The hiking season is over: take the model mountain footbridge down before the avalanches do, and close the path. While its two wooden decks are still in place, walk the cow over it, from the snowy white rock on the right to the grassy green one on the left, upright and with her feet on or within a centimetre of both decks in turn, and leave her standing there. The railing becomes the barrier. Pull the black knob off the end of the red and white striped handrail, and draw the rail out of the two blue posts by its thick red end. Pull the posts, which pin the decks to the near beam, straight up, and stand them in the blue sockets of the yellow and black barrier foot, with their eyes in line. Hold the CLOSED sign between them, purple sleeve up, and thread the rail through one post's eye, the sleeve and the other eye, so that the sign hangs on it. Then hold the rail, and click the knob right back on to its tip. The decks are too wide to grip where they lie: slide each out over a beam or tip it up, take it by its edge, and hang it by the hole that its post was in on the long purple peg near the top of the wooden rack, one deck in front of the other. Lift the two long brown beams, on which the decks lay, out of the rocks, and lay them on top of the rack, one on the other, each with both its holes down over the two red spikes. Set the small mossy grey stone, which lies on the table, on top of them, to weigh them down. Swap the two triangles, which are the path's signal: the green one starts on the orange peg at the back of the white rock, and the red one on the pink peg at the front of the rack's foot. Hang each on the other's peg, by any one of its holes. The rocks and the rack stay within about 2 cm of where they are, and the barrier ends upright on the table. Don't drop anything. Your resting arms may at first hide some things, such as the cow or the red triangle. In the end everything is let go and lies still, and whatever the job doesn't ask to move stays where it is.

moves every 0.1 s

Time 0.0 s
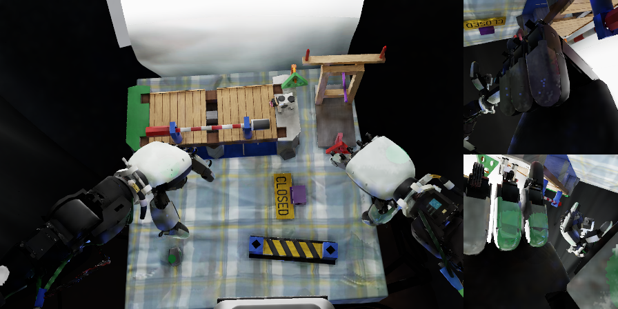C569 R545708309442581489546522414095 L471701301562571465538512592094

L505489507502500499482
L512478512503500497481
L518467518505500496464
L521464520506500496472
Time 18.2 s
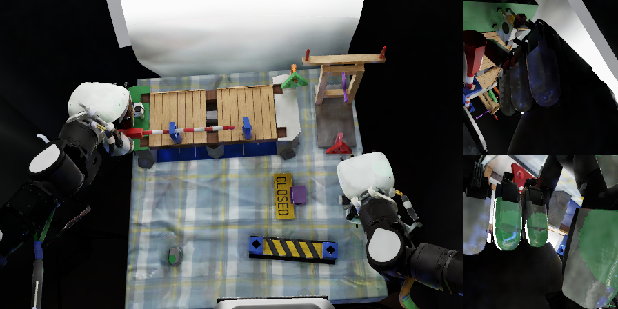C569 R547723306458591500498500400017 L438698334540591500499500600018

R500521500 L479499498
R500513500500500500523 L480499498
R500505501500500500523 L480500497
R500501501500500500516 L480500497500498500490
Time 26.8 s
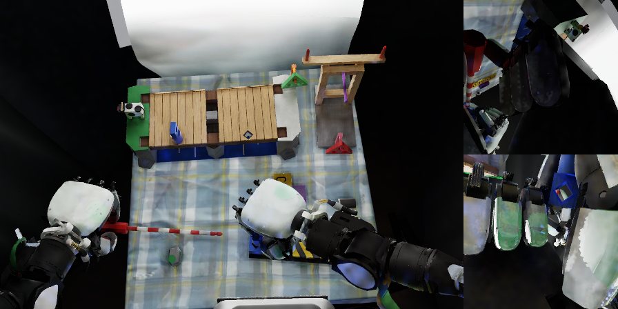C569 R500710286444571456568508427018 L432706291540592495512500599018

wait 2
R499500499499500498490
R498499498499500495490
R497498498498499495490
R496497497498498497490
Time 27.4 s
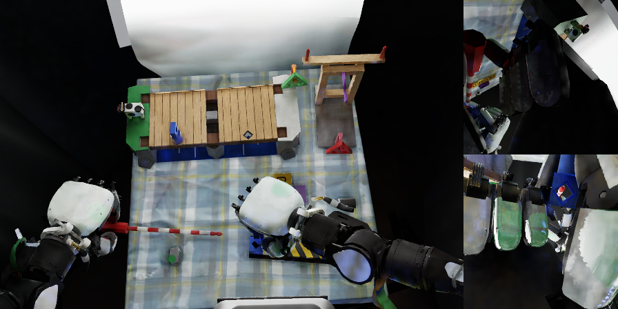C569 R500710287449574456568503426018 L432706291540592495512500599018

R497499498498497496490
R498499498498497496490
R496498498497496498490
R497499499497496499490
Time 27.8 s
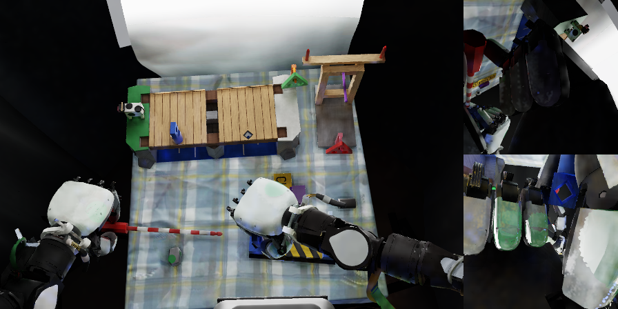C569 R500710286454575451571498430018 L432706291540592495512500599018

R498499500498495499490
R499499500499495500490
R500500501499496501490
R501501501499497502490
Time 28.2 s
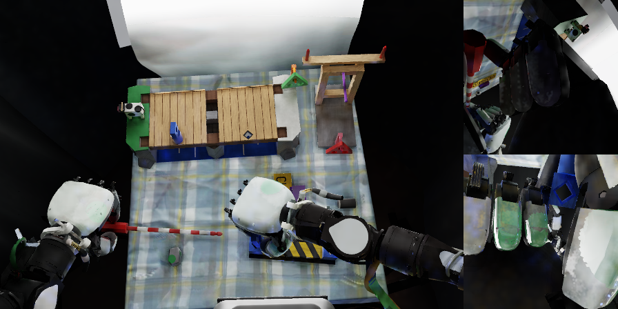C569 R500710286458574447575496434018 L432706291540592495512500599018

R501500501499498500490
hold
hold
hold
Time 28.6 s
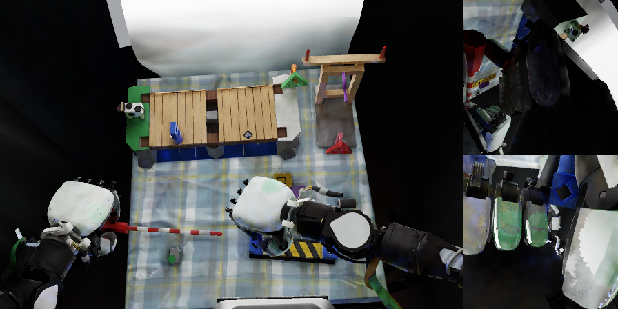C569 R500710286459573446576495435018 L432706291540592495512500599018

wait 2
R499499500500498501490
R500501499501498503490
R500502499501498506490
R500502497501501509490
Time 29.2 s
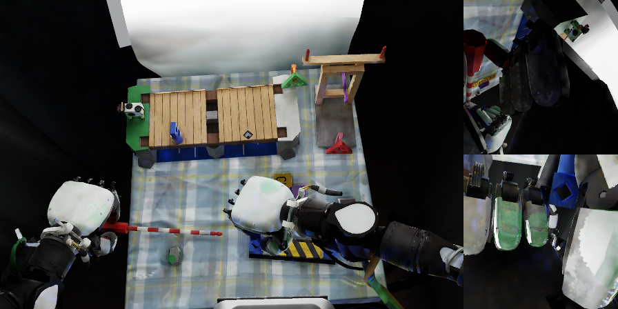C569 R499710286459574446579498438018 L432706291540592495512500599018

R499501497501504511490
R499499499503508511490
R500499501504512510490
R500499502504514508490
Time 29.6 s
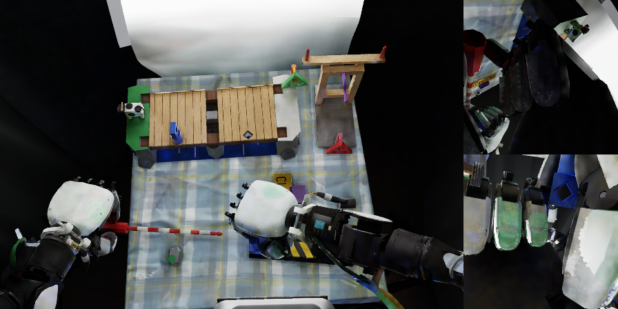C569 R498710285452571449577506437018 L432706291540592495512500599018

R501500503504516505490
R503504503503513503490
R503507502501509501490
R501507498498504500490
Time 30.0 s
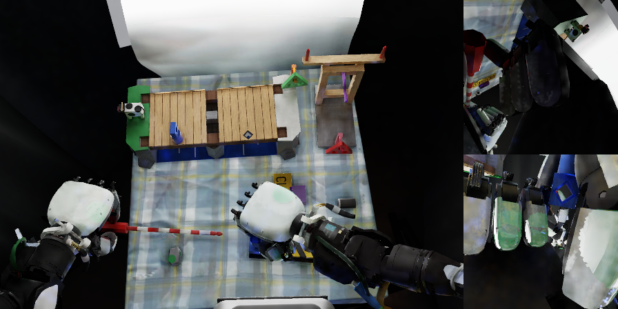C569 R499712286444571457569510428018 L432706291540592495512500599018

R500506500
R500507501
R501508502
R501507501
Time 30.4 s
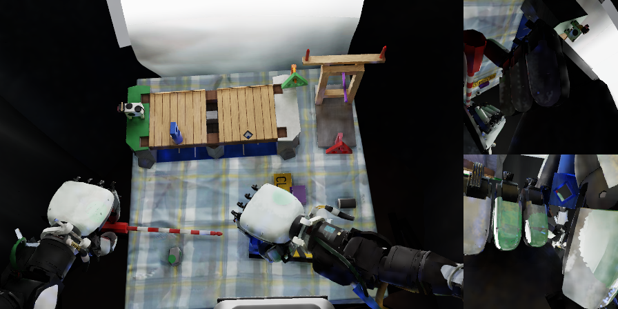C569 R499714285444571457569511428018 L432706291540592495512500599018

R501507502
R501508502
R501506502
R501503502
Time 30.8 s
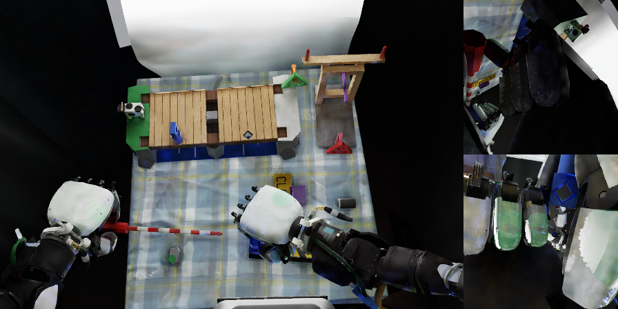C569 R499716285444571457569510428018 L432706291540592495512500599018

R501501502
R501501502
R501501502
hold
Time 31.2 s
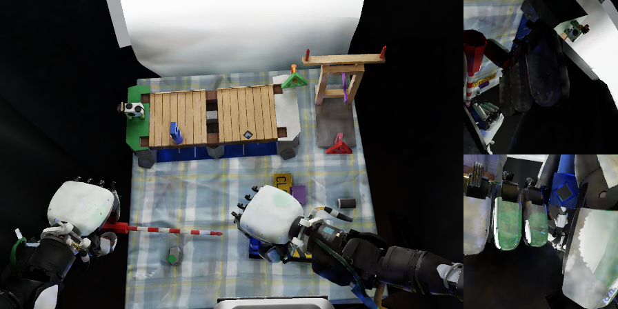C569 R499716285444571457568510428018 L432706291540592495512500599018

hold
hold
R501501501501500500531
R501501500501500500531
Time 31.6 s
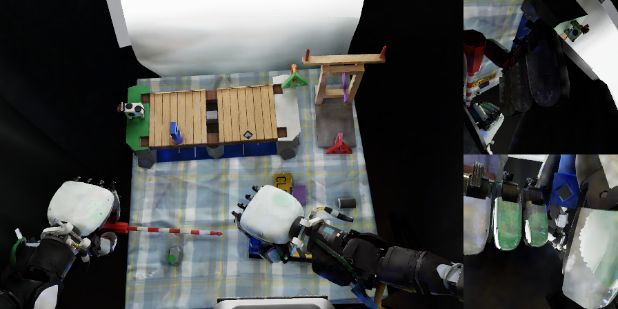C569 R499716286444571458568511427024 L432706291540592495512500599018

R501500500500500500524
R500499500500500500515
R499499500500500500510
R499500500500500501507
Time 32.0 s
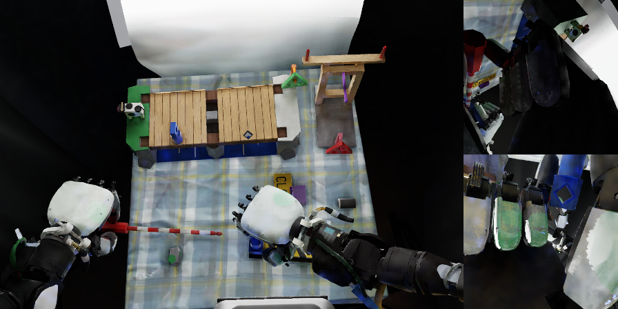C569 R499716286444571458568511427038 L432706291540592495512500599018

R500500500500500501506
R500500500500500500505
R500500500500500500505
R509498508
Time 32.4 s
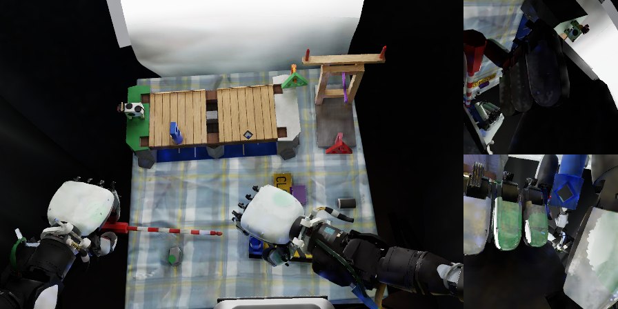C569 R499716286444571458568511427039 L432706291540592495512500599018

R517495517
R523490529503502499500
R523486537505503500500
R507474544508503504500
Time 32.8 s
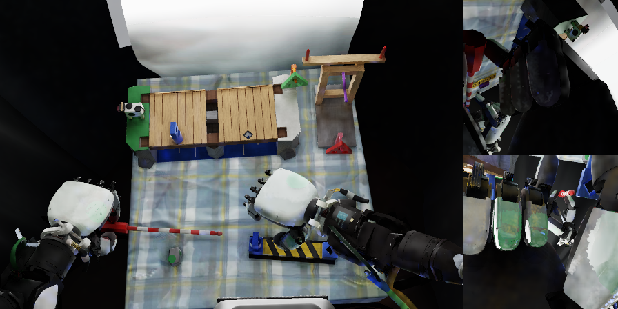C569 R505712294442570459568513428039 L432706291540592495512500599018

R494466549511503507500
R480468549509499509500
R471476546506495508500
R465484546505493505500
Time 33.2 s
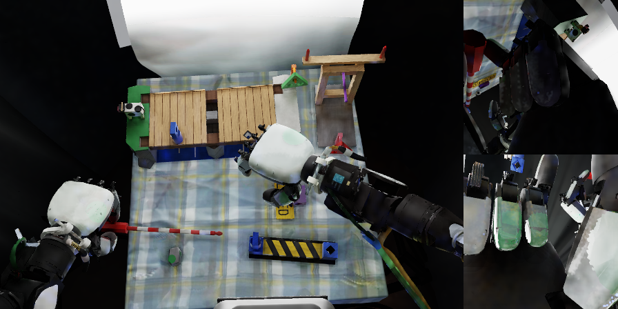C569 R499701312436568464568527431039 L432706291540592495512500599018

R461486546504493504500
R459486546503494502500
R458486545502494500500
R457486545500496498500
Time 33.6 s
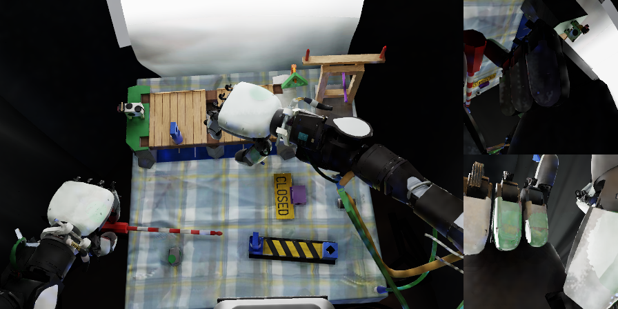C569 R487696327438567460572529437039 L432706291540592495512500599018

R456485545499499496500
R457486542498502494500
R456488538497504493500
R463501519496502492500
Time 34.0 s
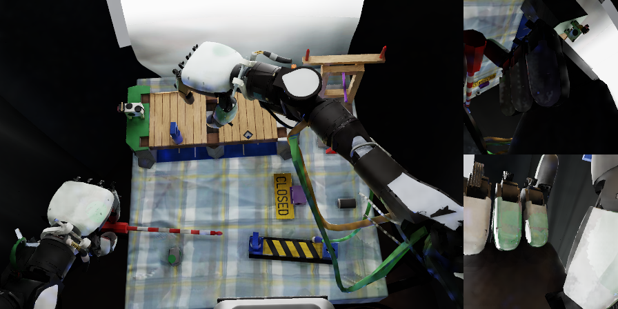C569 R474692344442570457572520434039 L432706291540592495512500599018

R470514503495500492500
R480518490495497495500
R488518487496497496500
R494512488497498498500
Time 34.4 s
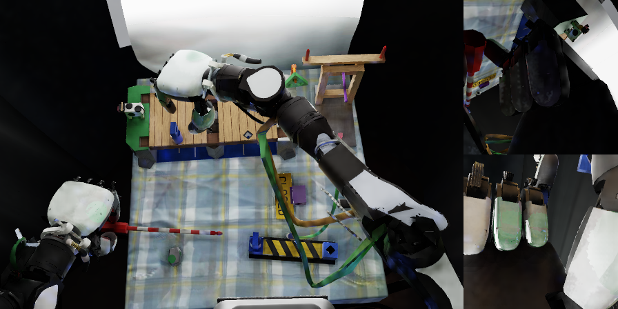C569 R465697342449571451575510435039 L432706291540592495512500599018

R498509493499499498500
R500505497
R499502498
hold
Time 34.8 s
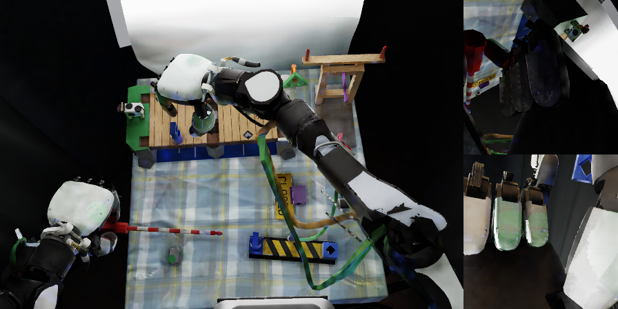C569 R465699341450571451575508435039 L432706291540592495512500599018

hold
R496507495
R492513491499500500500
R490516488
R489515488
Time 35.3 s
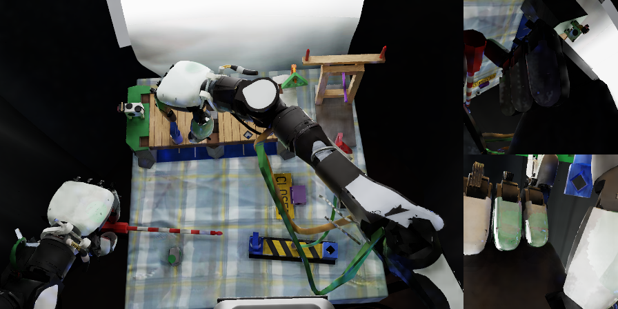C569 R464703339449571451575508434039 L432706291540592495512500599018

R491510490
R493507492
R496504496500500500460
R498502498500500500460
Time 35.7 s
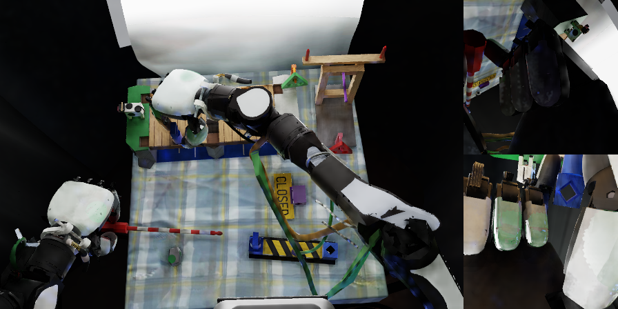C569 R461705337449571451575508434023 L432706291540592495512500599018

R499501499500500500475
R499500499500500500486
R499500499500500500486
R499500499500499500486
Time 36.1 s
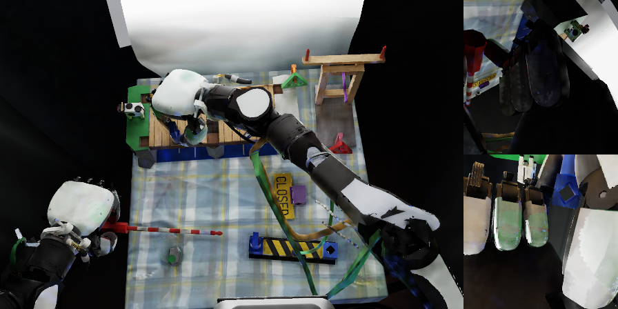C569 R461705337449571451575508434018 L432706291540592495512500599018

hold
hold
R499500498
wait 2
R500489501
R501477502500501500490
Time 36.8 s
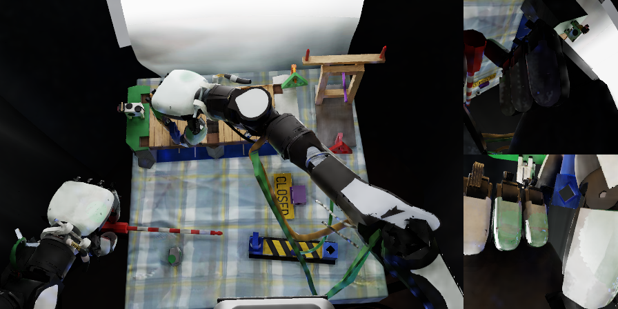C569 R461704337450571451575506434018 L432706291540592495512500599018

R507473497501499502490
R512472490501496504490
R535483479502493505490
R554490470502492506490
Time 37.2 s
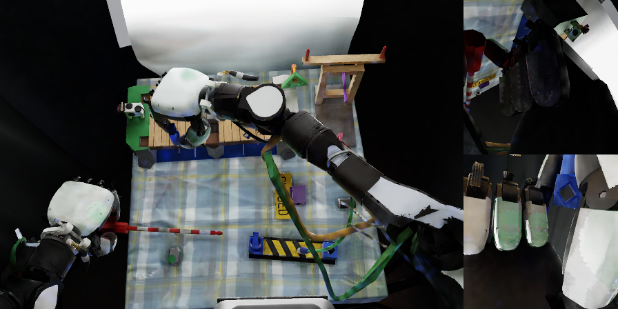C569 R465694330450569448580514441018 L432706291540592495512500599018

R567497464500495506490
R570500464501497505490
R569504462500499504490
R568507461499501503490
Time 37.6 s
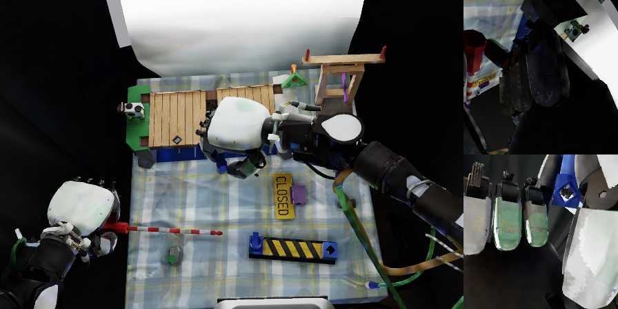C569 R488695315447566446581521446018 L432706291540592495512500599018

R567509460498504501490
R567509460498506500490
R566508459498508498490
R565508458498509496490
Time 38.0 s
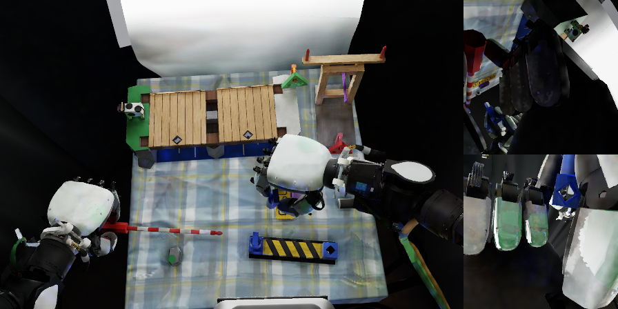C569 R510699299443565449577520440018 L432706291540592495512500599018

R564508458498510493490
R563507458497512491490
R551509466498510490490
R539512474498508491490
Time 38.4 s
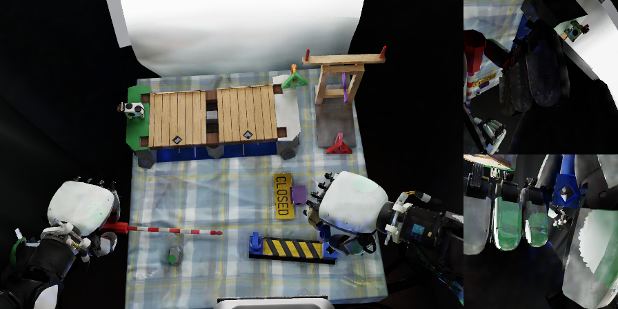C569 R530703286444569455571512430018 L432706291540592495512500599018

R521515485499504495490
R508517492
R501514497
R499511499
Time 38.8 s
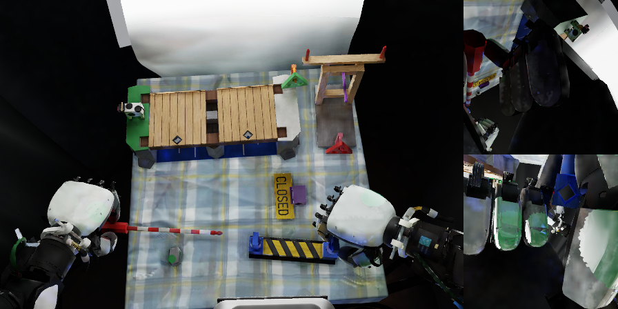C569 R534709282445571456569508428018 L432706291540592495512500599018

R500505500
R501502500
hold
R502500501
R502500501
R502500501
R502500501
R502501502
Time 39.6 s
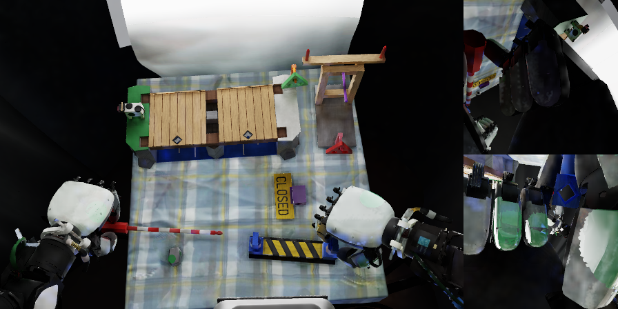C569 R534710282445571456569508428018 L432706291540592495512500599018

R503502504500501501490
R503504503
R501506501
R499506499
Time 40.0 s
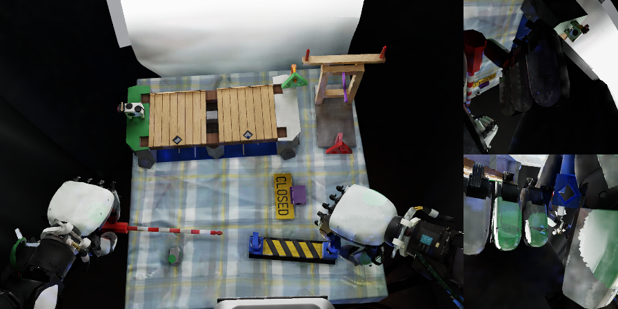C569 R535711283444571457568509427018 L432706291540592495512500599018

R499506499
R500507499
R500508500
R500506500
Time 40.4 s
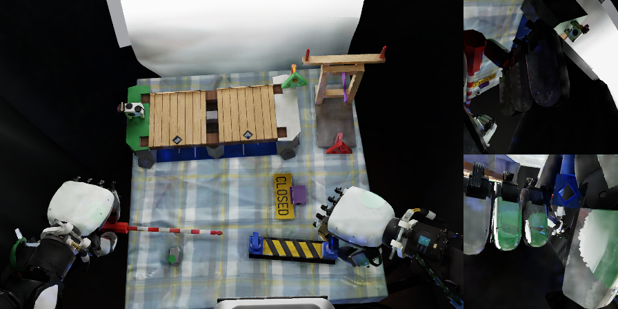C569 R534714283444570456568510427018 L432706291540592495512500599018

R500507500
R500508500
R501506500
R501503500
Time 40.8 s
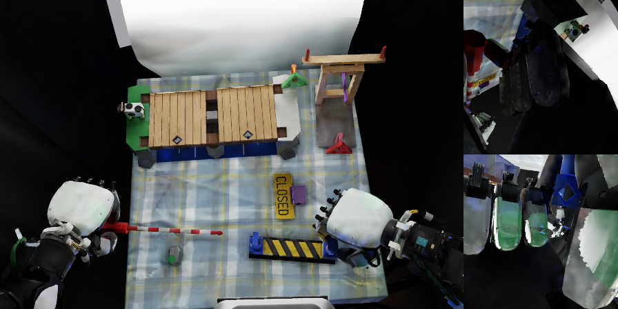C569 R535716283444570456568509427018 L432706291540592495512500599018

hold
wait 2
R501500500500500500531
R500500500500500500531
R500500500500501500524
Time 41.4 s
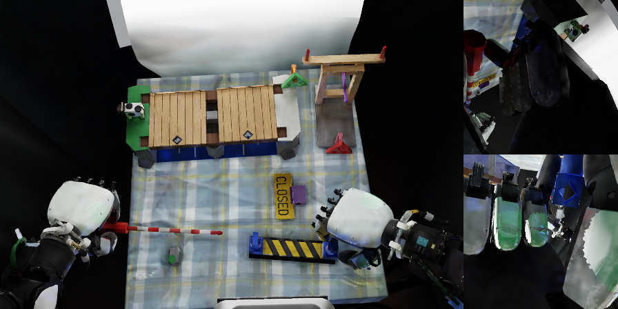C569 R535716283444570457568509427031 L432706291540592495512500599018

R500500500500500500515
R499500499499500500510
R499500499500500500507
R499500500500500500506
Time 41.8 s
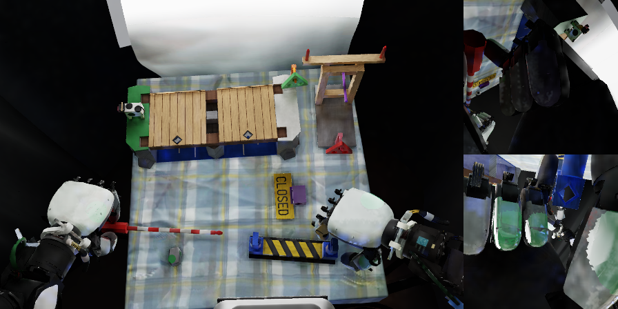C569 R535716283444571457568509427039 L432706291540592495512500599018

R500500500500500500505
R500500500500500500505
R509497510
R519494520
R516495529506494499509
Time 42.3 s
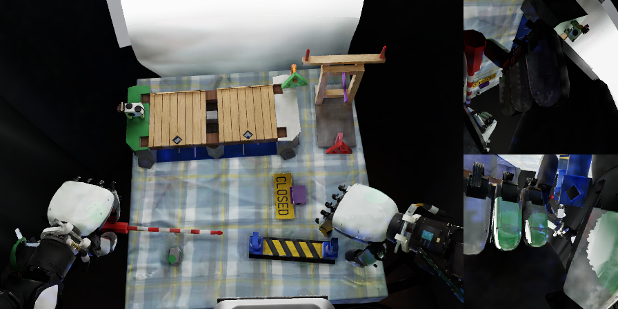C569 R538715286445570454570508429040 L432706291540592495512500599018

R508497532510487499509
R491500529512481500515
R479503526514477499514
R472503525514475498519
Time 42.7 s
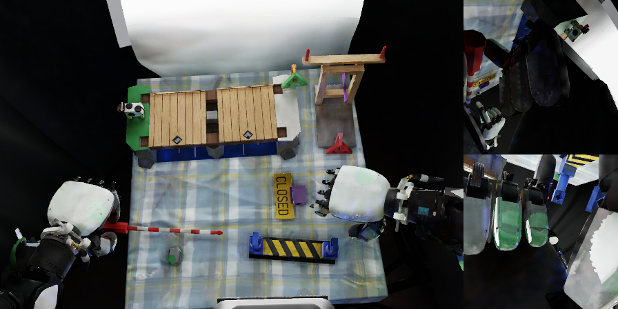C569 R537715295459578453585514449048 L432706291540592495512500599018

R470503525514475497515
R470503525515476495519
R469502524515477493516
R469502523514478492519
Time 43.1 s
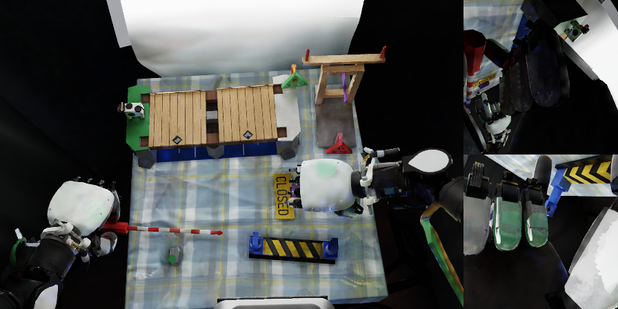C569 R528717304483590459598511484063 L432706291540592495512500599018

R469501522513479491515
R474501516510484492515
R478500512508488494511
R484500507505492495510
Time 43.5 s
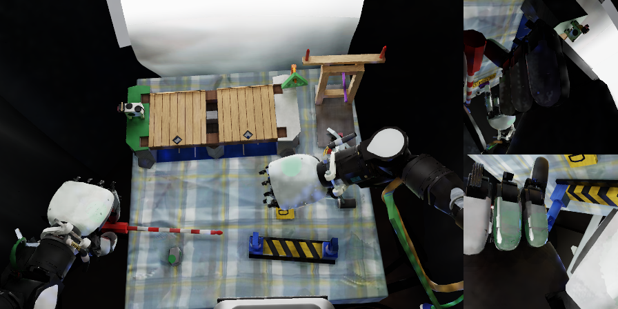C569 R519718310503596471600499509076 L432706291540592495512500599018

R489500506504495497508
R493499503502497499506
R498500501501499499505
hold
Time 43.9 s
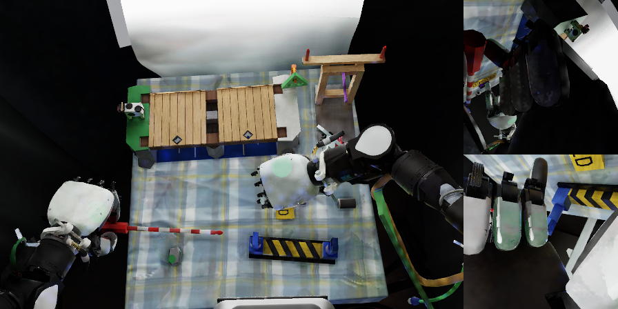C569 R516718312508596475599496513080 L432706291540592495512500599018

hold
hold
hold
R500509501
R500518501
